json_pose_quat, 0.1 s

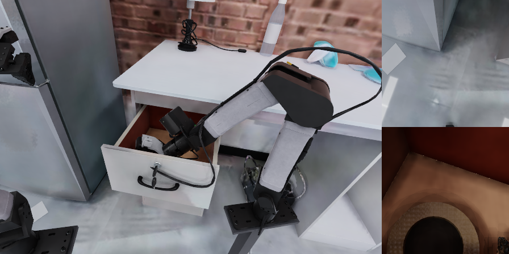R 169 28 -236, 0 74 -68, 100 0 0, 72. L 276 346 16, 46 -2 -88, -2 -100 2, 94. Camera -244 4 248, 78 -20 -60, -19 -98 9
{"right": {"position": [0.169, 0.028, -0.236], "rotation": [0.285, -0.648, -0.646, -0.284], "gripper": 0.072}, "left": {"position": [0.276, 0.346, 0.016], "rotation": [0.011, 0.971, -0.009, 0.240], "gripper": 0.094}}

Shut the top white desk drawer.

{"right": {"position": [0.167, 0.027, -0.238], "rotation": [0.286, -0.651, -0.646, -0.278]}}
